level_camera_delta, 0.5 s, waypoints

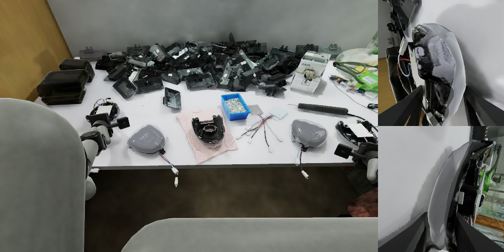R 669 580 454, 33 43 84, 14 -90 40, 29. L -372 571 597, -24 44 87, 11 90 -42, 46. Base. Camera 603, 0 71 70, 100 0 0

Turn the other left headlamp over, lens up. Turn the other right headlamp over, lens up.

R496503501501499501471 L499501499500500500455 B500500500
